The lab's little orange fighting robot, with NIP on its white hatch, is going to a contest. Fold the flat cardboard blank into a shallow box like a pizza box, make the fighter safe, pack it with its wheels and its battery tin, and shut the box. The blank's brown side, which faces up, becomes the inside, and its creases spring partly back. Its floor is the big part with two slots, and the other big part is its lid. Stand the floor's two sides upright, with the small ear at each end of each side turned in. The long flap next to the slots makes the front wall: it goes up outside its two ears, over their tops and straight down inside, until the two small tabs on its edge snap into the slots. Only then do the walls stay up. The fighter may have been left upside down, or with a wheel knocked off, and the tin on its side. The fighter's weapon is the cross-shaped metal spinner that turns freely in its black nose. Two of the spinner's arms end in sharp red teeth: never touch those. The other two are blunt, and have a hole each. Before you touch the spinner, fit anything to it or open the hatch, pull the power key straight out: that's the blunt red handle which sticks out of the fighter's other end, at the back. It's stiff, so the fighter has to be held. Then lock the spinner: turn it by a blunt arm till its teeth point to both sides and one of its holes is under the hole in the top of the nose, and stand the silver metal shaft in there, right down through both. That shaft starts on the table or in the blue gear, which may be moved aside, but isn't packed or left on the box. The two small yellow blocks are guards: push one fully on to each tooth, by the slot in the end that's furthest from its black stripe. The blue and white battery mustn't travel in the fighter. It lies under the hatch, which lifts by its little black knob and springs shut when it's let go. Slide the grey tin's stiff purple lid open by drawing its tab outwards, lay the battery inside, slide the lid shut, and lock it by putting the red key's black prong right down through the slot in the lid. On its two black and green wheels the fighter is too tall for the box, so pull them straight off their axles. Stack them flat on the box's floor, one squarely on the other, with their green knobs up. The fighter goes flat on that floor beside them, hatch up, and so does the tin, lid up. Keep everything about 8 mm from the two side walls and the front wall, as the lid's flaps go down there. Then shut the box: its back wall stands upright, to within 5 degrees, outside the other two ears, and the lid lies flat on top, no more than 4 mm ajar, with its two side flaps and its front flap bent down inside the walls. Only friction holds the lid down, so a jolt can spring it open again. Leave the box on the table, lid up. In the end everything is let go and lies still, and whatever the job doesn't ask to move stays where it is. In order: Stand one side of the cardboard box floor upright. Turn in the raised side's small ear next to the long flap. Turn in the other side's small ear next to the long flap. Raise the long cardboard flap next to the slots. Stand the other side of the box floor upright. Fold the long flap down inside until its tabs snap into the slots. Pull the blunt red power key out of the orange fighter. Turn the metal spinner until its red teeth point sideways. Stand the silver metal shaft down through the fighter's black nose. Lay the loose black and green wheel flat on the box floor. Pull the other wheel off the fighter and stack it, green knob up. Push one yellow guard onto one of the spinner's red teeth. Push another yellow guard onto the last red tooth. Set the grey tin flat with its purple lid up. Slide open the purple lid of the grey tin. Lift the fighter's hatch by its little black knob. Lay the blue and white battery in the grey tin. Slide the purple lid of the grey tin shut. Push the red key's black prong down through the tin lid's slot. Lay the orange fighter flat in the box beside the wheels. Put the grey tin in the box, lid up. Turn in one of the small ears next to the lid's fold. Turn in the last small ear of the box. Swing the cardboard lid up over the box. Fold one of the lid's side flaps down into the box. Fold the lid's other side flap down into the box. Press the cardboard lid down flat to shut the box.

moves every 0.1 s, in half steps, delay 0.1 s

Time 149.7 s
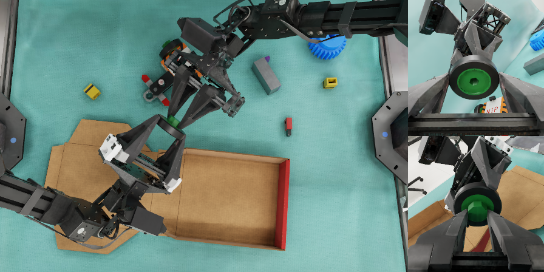C577 R489658289440526425429525566021 L490657289559474577568567470060

L502500501500500500506
R501496506
R501498516 L499500494
R502498511 L499500494
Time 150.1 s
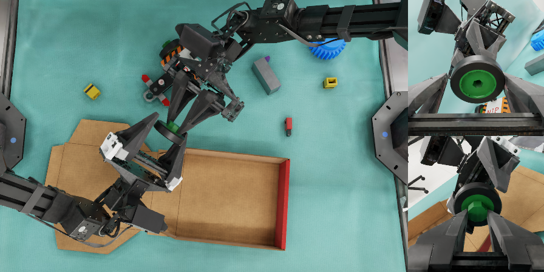C577 R489659287441527424428525565021 L490657290558473577569566471065

R521500515508502496490 L481512476496500502500
R541500518516500492490 L462520454493498502500
R558512493529496484490 L467524468480494507500
R562526466537492477490 L475528497469490515500
R558528446541490475490 L490526530461486516500
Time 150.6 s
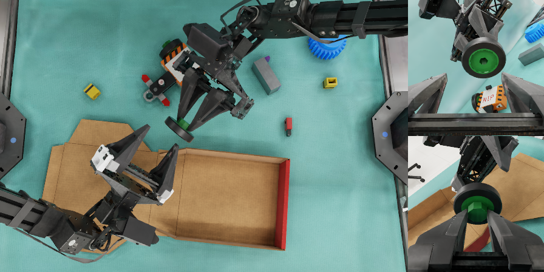C577 R495661288443539427430523567021 L486661285558482580567566467066

R554526430541488478490 L496524539460484518500
R553526432543488479490 L495526544459484519500
R552528439543490479490 L498524543459484519500
R552528439541490478490 L499524539458486516500
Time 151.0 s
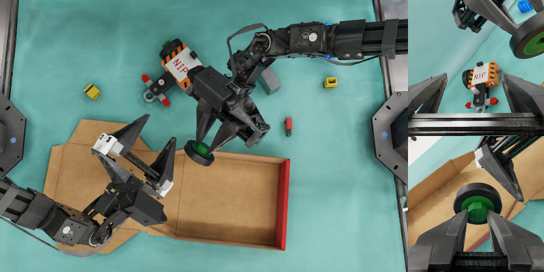C577 R503666278455563437430518569021 L485665291551508586564563456066

R552528439543490479490 L502524538458486516500
R551528441543488479490 L503524537458486516500
R552526444543488479490 L503522537458486516500
R552528444543488479490 L503522537458484516500
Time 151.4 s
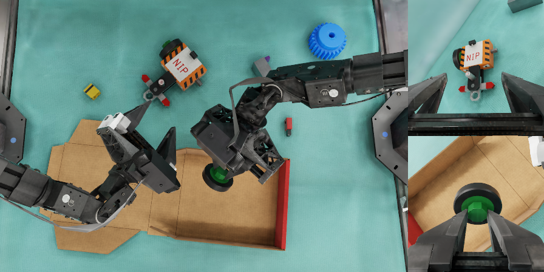C577 R512672268470583453429514569021 L484670298541535584561558446066

R549526447543486482490 L504520535457484515500
R545522446542486484490 L505520534458486514500
R539518447542486484490 L505520534458486514500
R538522448539486481490 L505520534458486514500
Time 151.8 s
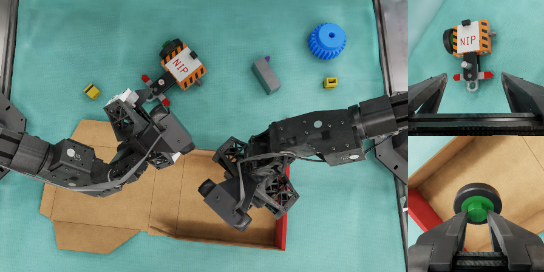C577 R522677258485595473428508568021 L484674304529559575560550438066

R537528453537486480490 L505520534458484514500
R535528456535488483490 L506518532458484514500
R532526457533490485490 L508518533458484514500
R519516471522492491490 L509516532457484511500
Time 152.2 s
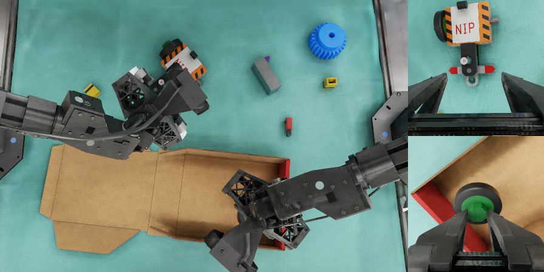C577 R529681250498600494425503566021 L483677310515579560561540432066

R506508485510494497490 L509520532458484514500
R498502499 L509524529459484515500
R493502502 L507524528462486514500
R494502501 L507518518476490509500
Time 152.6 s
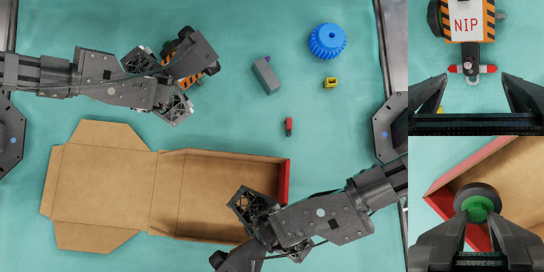C577 R532682247502600500423501564021 L483679315504591542563530429066

R496502502 L508516516481492506500
R494502501 L509516512484496505500
L507516515484494505500
L507512515488494503500
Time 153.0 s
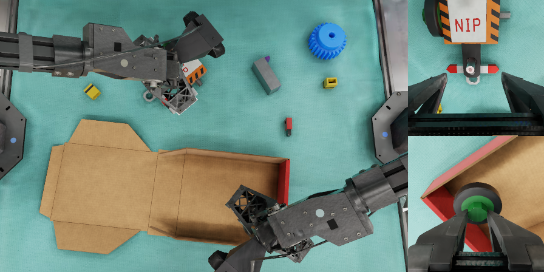C577 R531682248501600500423501563021 L483681318497596527566523428066

L508512513486496505500
L506514512485496507500
L505514516485494507500
L507514515486496505500
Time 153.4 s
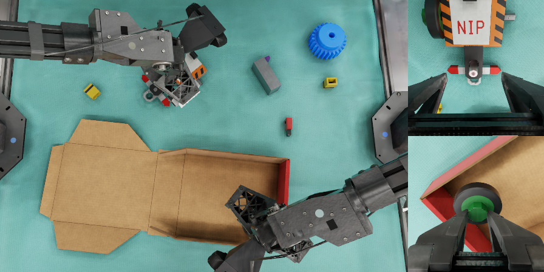C577 R531682248501600500423500563021 L483682320492598519567519429066

L507510510493498502500
L508506503
L509506502
L509506502
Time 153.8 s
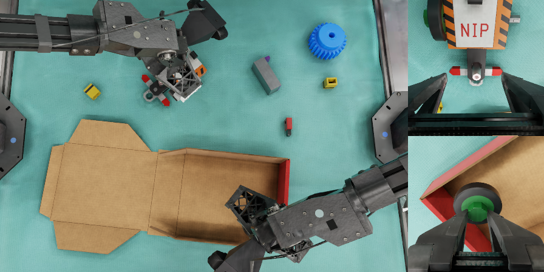C577 R531682248501600500423500563021 L483683321490598515568518429066

L509506502
L504506501
L502504501
L503502500
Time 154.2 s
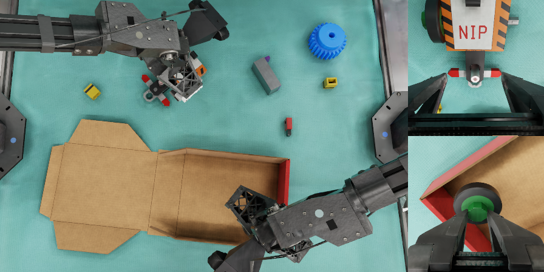C577 R531682248501600500423500563021 L484684321490598515568518429066

hold
hold
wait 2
R500526497 L499512502501502498478
R501552496 L499524504502502497478
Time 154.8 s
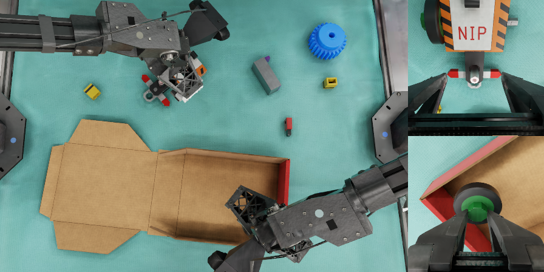C577 R530683247501600500423500563021 L484684322491598515568517429062

R504546498 L496522502501502498488
R510544500 L490526503502502501500
R509544502 L488532503502502501500
R512542501 L486536505
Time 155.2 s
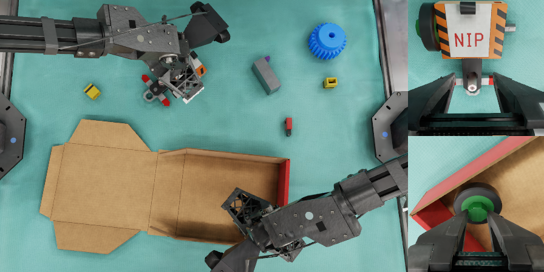C577 R529690247500600500423500563021 L485687322494598516567516428045

R512532501 L486538505
R512520501 L486528505
R513514502 L489524504
R512508501 L489524504
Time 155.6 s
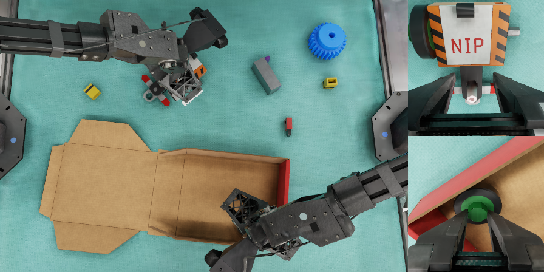C577 R529694247500600500423500563021 L485692323494598517567516427045

R512506501 L489524504
R512506501 L486518505
R512506501 L485518504
R509504502 L488520503
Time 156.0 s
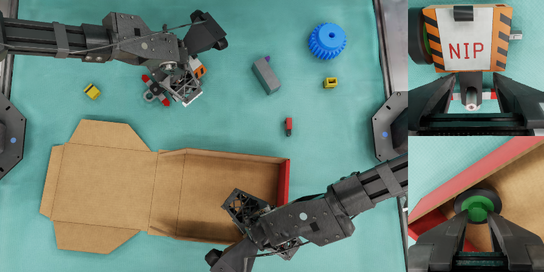C577 R530694247500600500423500564021 L485695323494598517566516427045

R507504500 L488522503
R509506502 L488520503
R509504502 L488514503
R509504502 L488508503
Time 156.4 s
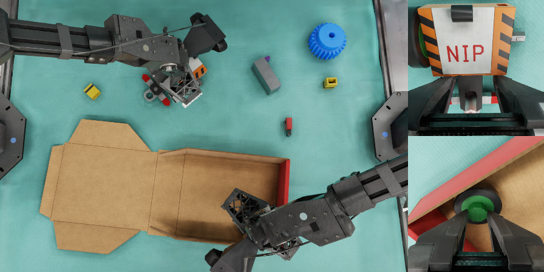C577 R530694247500600500423500564021 L485697323494598517566516427045

R507504500 L488506503
R507504500 L489504502
R507504500 L488506503
R507504500 L488506503
R507504500 L492502501
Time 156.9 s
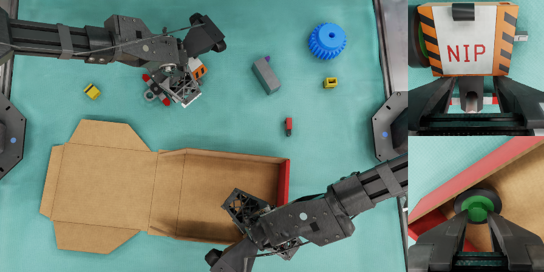C577 R530694247500600500423500564021 L484698324494598517566517427045

R507504500 L496502499
R509504502
R507504500
R507504500
R506500499501500498519 L500500500500502500460
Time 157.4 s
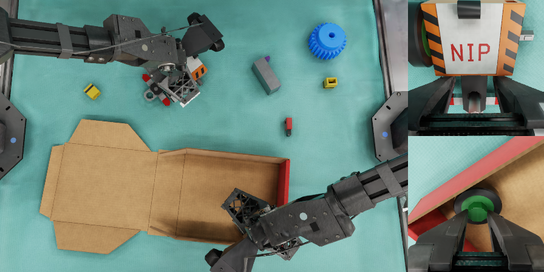C577 R530694247500600500423500564021 L483698324493598517567517428045

R507500500501500498519 L498500499500502500460
R504498501501498498515 L500500500500502500470
R500496500 L500498500501500498473
R498496499 L500500500500500500473
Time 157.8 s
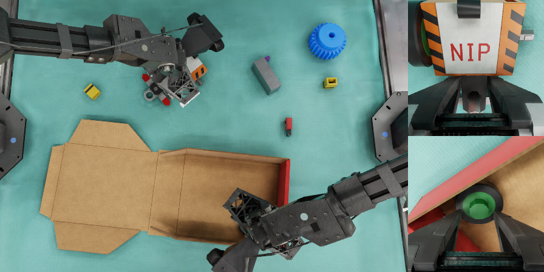C577 R531695247501600501423500564038 L483698324493598517567517428028

R498496499 L500498500500502500473
R497496498
R497496498
R497496498
R497496498
R497498498
hold
R498496499
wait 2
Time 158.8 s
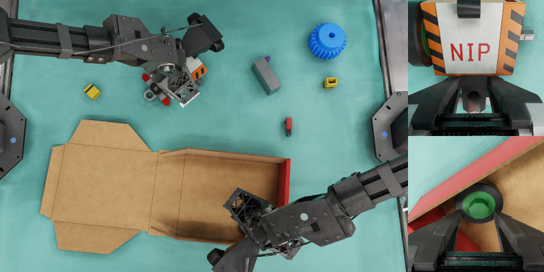C577 R531695248501600501423501564038 L483698324493598517567517427028

hold
R498450499 L497454498
R498402499 L494408495
R505380514492498507500 L474382478504510498490
R513386529483498513500 L458380462506520495490
R516420546477498515500 L450404453506524495490
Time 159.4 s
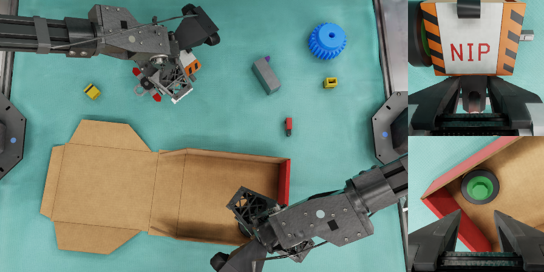C577 R532680248500600499421501561038 L478686322491598517564519425028

R516450562475500514500 L449426455506524499490
R515466563475502514500 L451436462506522499490
R512480544482504507500 L468456476504514498490
R502480548477502511500 L475460467506520499490
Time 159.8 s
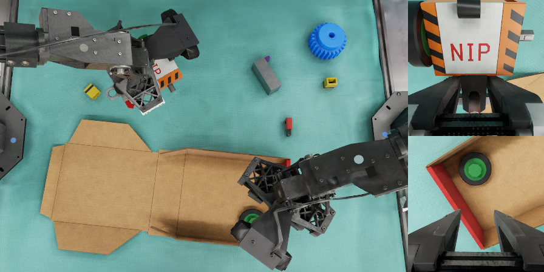C577 R534670256491598484419502558038 L469674314494598521552521417028

R496478559469498515500 L474458454507528500490
R492482554476502512500 L482464460507524500490
R482486559473504513500 L491470451507530500490
R474484555468498516500 L495474449509536502490
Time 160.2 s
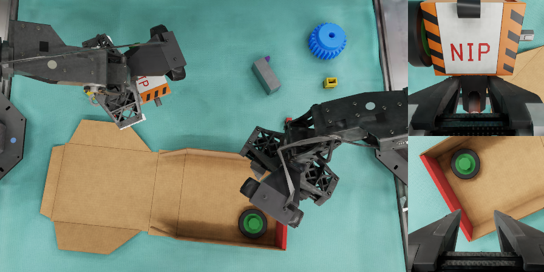C577 R533666264484594470416503554038 L464668307496597525539524411028

R480490547474502511500 L500480460507526500490
R475488554472506511500 L500480456507528500490
R474484553465498514500 L498480452510534500490
R480494545472502507500 L500482463508526499490
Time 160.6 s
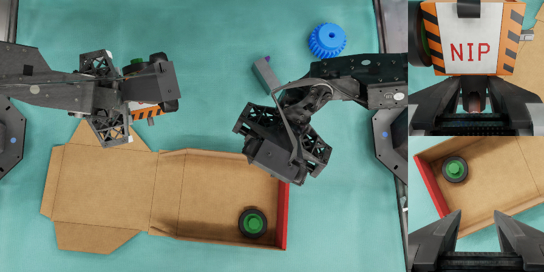C577 R528662271476585454413502549038 L462665300499596529522529407028

R472492551471504509500 L500484456507530500490
R464486553465498514500 L499482454509534502490
R470490545473500510500 L502486464507526500490
R462494549471502509500 L506490458507528500490
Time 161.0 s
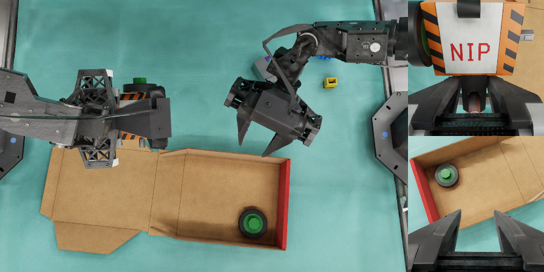C577 R523659280470574440411502546038 L461663292504594533503533406028

R450492545468498513500 L511492458510532500490
R456494542470500510500 L510492463508528499490
R448498546471502509500 L532510464508528499490
R440500540473500510500 L549524471508526499490
